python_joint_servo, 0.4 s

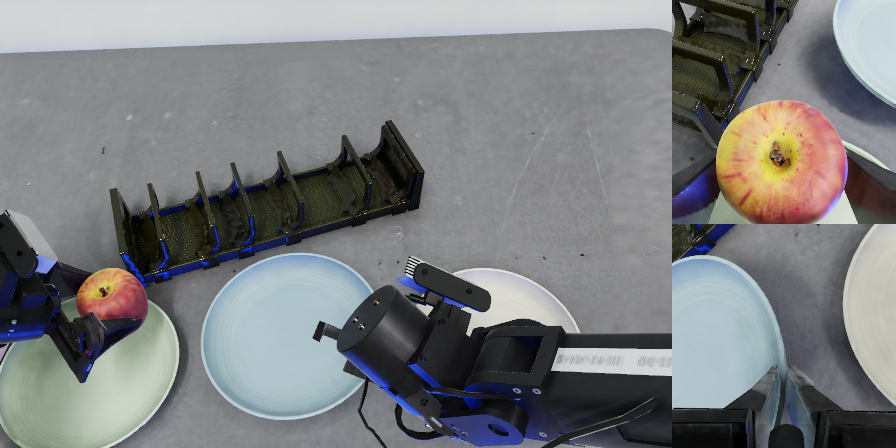R joints 57 78 37 -16 26 72, 231 -77 74, 62 18 -76, -24 -88 -41, 5. L joints 4 77 33 -12 39 43, 297 208 77, 45 -61 -65, -79 -62 3, 69. Camera -46 -15 621, 63 -4 -78, -6 -100 0
right.servo_j([1.001, 1.358, 0.641, -0.272, 0.449, 1.259])
right.gripper.move(0.005)
left.servo_j([0.065, 1.349, 0.575, -0.212, 0.677, 0.749])
left.gripper.move(0.069)

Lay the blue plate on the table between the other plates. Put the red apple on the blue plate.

right.servo_j([1.009, 1.438, 0.462, 0.031, 0.403, 1.334])
right.gripper.move(0.000)
left.servo_j([0.068, 1.347, 0.577, -0.211, 0.682, 0.752])
left.gripper.move(0.029)
